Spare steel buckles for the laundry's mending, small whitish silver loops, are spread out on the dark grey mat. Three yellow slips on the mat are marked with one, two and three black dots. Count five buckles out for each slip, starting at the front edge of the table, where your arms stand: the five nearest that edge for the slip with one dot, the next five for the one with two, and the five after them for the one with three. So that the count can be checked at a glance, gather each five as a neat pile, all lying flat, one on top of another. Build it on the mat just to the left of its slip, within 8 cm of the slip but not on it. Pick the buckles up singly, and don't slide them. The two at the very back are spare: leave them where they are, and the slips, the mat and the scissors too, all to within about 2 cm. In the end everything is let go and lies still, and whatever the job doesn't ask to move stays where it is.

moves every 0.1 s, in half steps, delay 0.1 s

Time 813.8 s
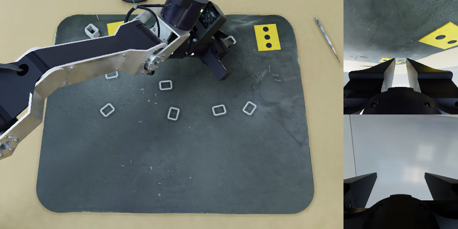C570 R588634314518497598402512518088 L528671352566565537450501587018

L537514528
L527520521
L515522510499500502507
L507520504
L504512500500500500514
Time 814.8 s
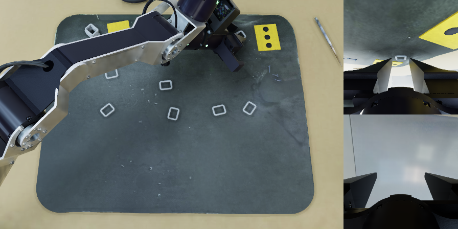C570 R588634314518497598402512518088 L533675356566565537451501587030

L488458485503486499500
L479444471504474497500
L469448450504470497500
L463464441503470499500
L458478438502470501505
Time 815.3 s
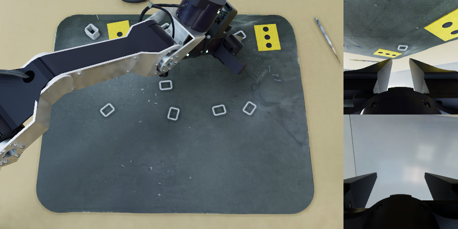C570 R588634314518497598402512518088 L528667350557565550434500575030

L458484438501470498505
L458488438501470498500
L455492439503470499500
L455494439503470499500
L456498437503470499500
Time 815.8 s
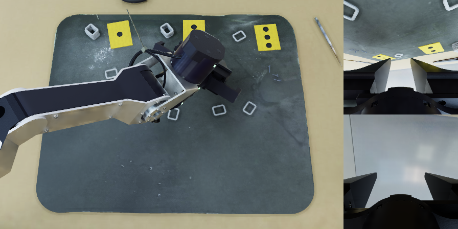C570 R588634314518497598402512518088 L518666337543565563417500556034

L458500438500470500500
L458502438500470500500
L457504440502470501500
L460506443502472501500
L475504462502484501500
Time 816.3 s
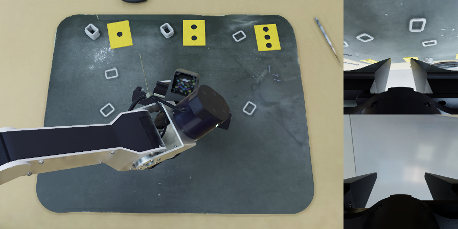C570 R588634314518497598402512518088 L507668322522564573404501527034

L480504469
L476504472
L473506473
L481502477
L482500482
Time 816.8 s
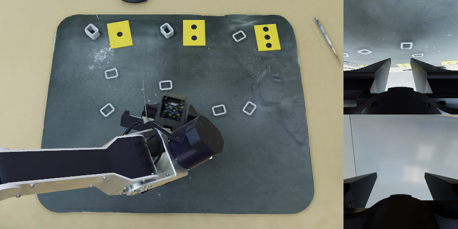C570 R588634314518497598402512518088 L502670316519565574403500526034

L487498486
L489498487
L489498487
L489498487
L489500487
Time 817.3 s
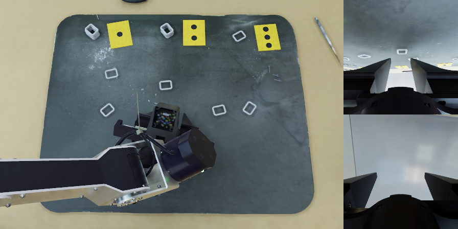C570 R588634314518497598402512518088 L499671312520565574403499526034

L493498492
L496496498
L499494502
L497494501
L499494502
L499494502
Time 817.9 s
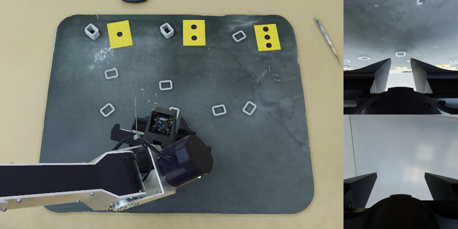C570 R588634314518497598402512518088 L499671311520565574403500526034

hold
hold
hold
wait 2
L500512513
L501524530
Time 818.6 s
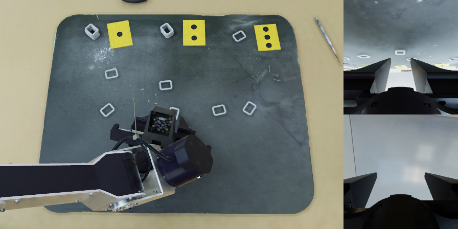C570 R588634314518497598402512518088 L499670312521563575403501526034

L498530526
L494534515
L498524504496502503478
L500514500496502503478
L498506499498500504487
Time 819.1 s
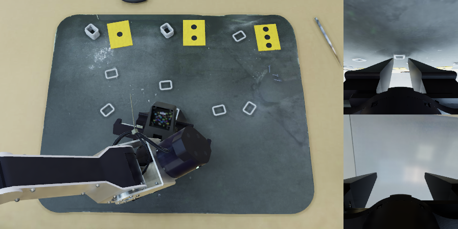C570 R588634314518497598402512518088 L499674315520563575403501525020

L500504500
L498494499
L496482500
L508466511499516502500
L522452523498532499500
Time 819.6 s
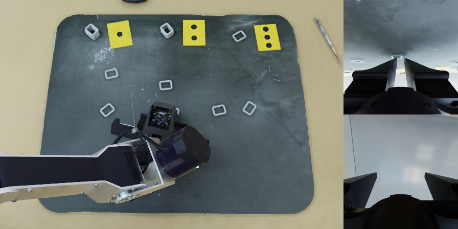C570 R588634314518497598402512518088 L498673315520565574404498528012

L529458540500534496500
L531468550500534496500
L535484554499534497500
L536490557499534497500
L537500555498534499500
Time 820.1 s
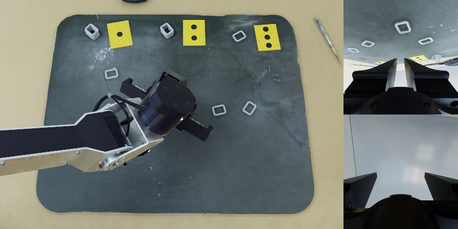C570 R588634314518497598402512518088 L507666323543565563418499557012

L536506557500534500500
L536508557500534500500
L536512557500534500500
L536516557497534501500
L535520554497534501500
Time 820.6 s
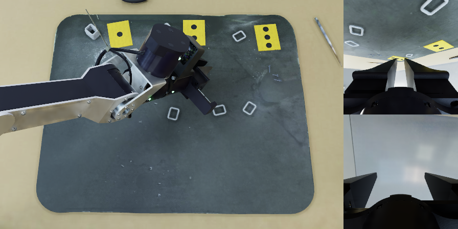C570 R588634314518497598402512518088 L517665335562564546441500581012

L521518538497520501500
L517520533
L519518528
L524516528
L519516523
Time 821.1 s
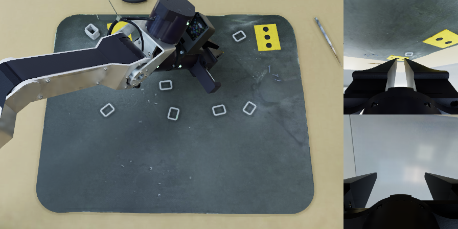C570 R588634314518497598402512518088 L523668344567564538450500587012

L516516517
L511514514
L509512514
L509510514
L509510514
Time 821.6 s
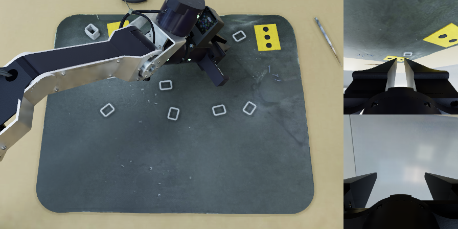C570 R588634314518497598402512518088 L526669348567564538450500587012

L509510514
L504510509
L502508505
L500506500
L500506500
